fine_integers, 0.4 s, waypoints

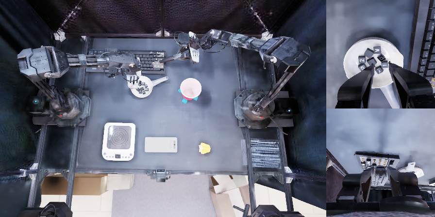R 259 -87 93, -3 66 -75, -100 -7 -2, 23. L 131 126 62, 0 3 -100, 100 -2 0, 22. Camera -254 -15 1004, 25 1 -97, 1 -100 -1
25877,-8674,9276,-18740,17358,6797,2343,13120,12622,6211,-22235,-21887,-369,2157

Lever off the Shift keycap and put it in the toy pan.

26475,-8977,10677,-18541,16941,7218,0,18642,5827,6959,-22252,-22041,-226,0
